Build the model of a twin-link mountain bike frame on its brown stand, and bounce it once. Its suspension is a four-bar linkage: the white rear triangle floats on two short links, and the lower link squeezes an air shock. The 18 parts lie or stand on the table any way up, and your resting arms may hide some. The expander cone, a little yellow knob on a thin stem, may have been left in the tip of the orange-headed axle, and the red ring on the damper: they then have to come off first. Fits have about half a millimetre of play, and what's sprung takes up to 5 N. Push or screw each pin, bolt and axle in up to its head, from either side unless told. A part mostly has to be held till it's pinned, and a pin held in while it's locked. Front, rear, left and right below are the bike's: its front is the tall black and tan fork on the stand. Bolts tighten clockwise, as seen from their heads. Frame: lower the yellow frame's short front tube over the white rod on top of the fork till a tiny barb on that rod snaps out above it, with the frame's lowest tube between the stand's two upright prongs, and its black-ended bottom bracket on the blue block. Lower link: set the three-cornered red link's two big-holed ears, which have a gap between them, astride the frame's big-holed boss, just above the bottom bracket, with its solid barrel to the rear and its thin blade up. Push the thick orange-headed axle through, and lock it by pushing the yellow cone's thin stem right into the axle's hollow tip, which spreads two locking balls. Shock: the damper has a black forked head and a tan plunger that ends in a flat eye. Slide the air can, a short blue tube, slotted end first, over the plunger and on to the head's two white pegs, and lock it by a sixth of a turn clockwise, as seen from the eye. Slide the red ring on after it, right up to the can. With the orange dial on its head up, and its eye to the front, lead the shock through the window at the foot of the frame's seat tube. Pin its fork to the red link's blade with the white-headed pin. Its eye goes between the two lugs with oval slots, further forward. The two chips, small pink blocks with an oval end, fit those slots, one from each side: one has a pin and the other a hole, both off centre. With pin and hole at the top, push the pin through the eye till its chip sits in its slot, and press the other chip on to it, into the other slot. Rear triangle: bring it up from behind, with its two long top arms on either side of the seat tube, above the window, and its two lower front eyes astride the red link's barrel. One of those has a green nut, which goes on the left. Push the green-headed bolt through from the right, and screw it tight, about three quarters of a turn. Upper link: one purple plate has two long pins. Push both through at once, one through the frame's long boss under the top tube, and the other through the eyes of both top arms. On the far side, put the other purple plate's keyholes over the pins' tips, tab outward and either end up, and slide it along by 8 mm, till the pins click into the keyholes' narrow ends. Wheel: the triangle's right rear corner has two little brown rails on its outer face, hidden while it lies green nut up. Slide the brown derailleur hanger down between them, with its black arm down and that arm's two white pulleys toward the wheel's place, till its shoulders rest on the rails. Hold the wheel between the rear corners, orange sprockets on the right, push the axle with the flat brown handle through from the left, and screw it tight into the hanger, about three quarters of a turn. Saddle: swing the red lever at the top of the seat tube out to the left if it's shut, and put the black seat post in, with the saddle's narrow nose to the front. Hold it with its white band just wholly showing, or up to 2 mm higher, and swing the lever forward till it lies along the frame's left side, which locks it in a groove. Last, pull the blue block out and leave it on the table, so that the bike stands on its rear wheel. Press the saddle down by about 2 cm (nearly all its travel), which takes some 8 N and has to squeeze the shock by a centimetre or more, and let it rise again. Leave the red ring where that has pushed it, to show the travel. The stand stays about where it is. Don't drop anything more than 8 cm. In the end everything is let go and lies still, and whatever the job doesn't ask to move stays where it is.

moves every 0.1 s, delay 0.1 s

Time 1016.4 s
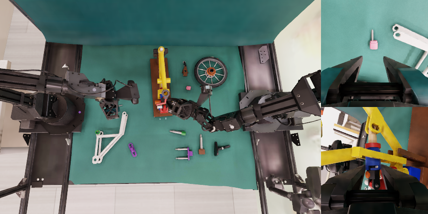C577 R505657292421532553548585521027 L449677290494600505524506403038

L490518497496497505500
L489518497496498505500
L491516498496498505500
L492513499497498505500
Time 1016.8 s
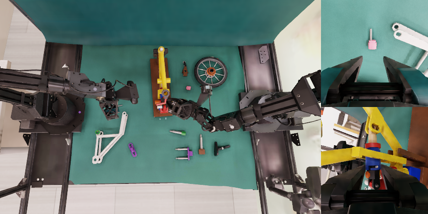C577 R505657292421532552548585521027 L448680290493600502525504403038

L492512499498498504500
L493510499498498504500
L493510498498499504500
L493510499499499504500
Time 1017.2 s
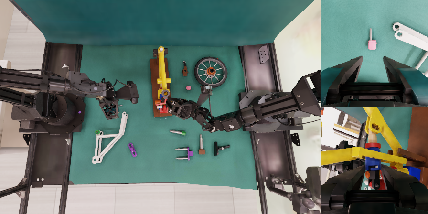C577 R505657292421532552548585521027 L448681290492600501525503403038

L494507499499499503500
L497504499
L498502500
hold
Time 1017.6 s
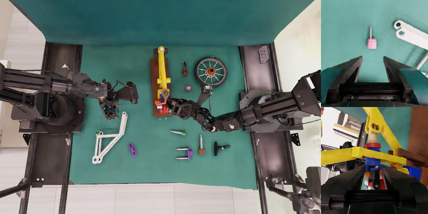C577 R505657292421532552548585521027 L446682289489599500526503404038

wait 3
L499506500
L499511501499501498500
L498515502498501497500
L498515502498501497500
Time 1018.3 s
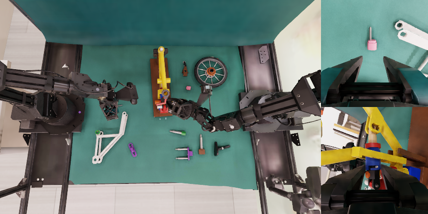C577 R505657292421532552548585521027 L446686290491600499525501403038

L499515501
L499513500
L499510500
L499508500
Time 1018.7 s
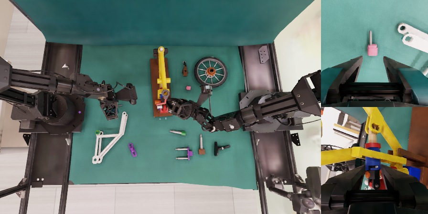C577 R505657292421532552548585521027 L445690290492600498525500403038

L499509500
L500508500
L499507499
L499506499
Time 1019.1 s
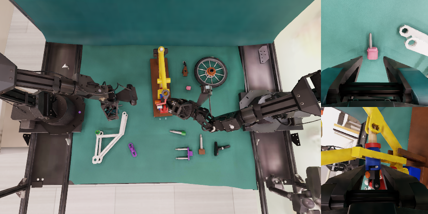C577 R505657292421532552548585521027 L445693290492600498525500403038

L499504499
L500503500
hold
hold
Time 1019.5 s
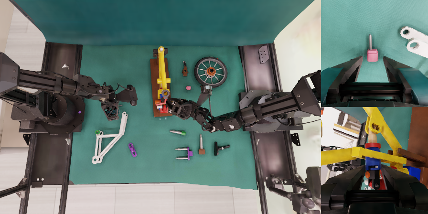C577 R505657292421532552548585521027 L445694290492600498525500403038

hold
hold
L499500499500500500462
L499500500500500500462
L500499500500500500476
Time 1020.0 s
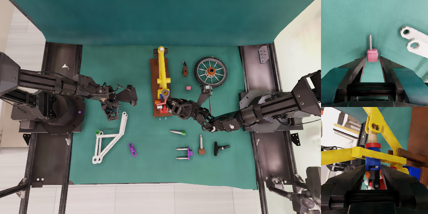C577 R505657292421532552548585521027 L445694290492600498525500403022

L500499499500500500482
L500499500500500500482
L500500500500500500482
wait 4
L500492500
L500484500
L506473504500499499490
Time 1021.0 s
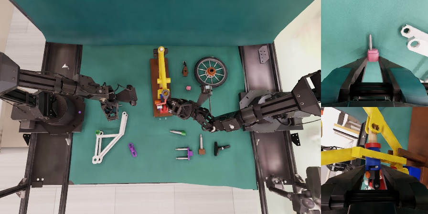C577 R505657292421532552548585521027 L444693290491600498525500403019

L513466509501497498490
L523474519501494496490
L529485528501492496490
L529493530501492496490
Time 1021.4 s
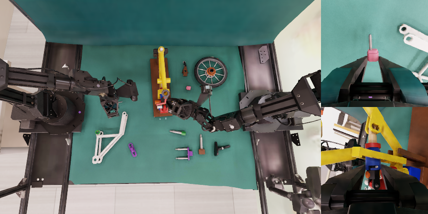C577 R505657292421532552548585521027 L448685293492600497529500404019

L528497533502492497490
L527499535502492497490
L525499533502492497490
L523499536502492496490
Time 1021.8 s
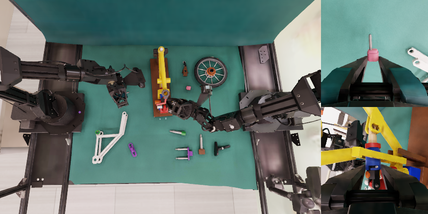C577 R505657292421532552548585521027 L456685304495600498539500408019

L522500537502493496490
L521500536502493496490
L517505529502495497490
L513509521502497498490
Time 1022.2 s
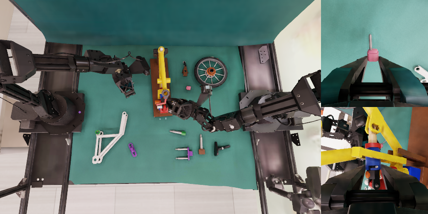C577 R505657292421532552548585521027 L461686315497600499548500412019

L511510516502498498490
L509509514502498498490
L508504511501499498490
L506504508
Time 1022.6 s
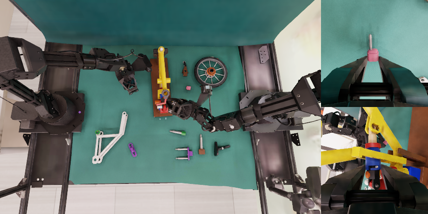C577 R505657292421532552548585521027 L463691319497600500550501413019

L506503506
L506505505
L506506504
L505506504
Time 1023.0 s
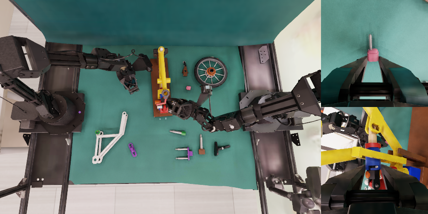C577 R505657292421532552548585521027 L463693320498600500550501413019

L504505503
L503502503
L502500502
L502500502
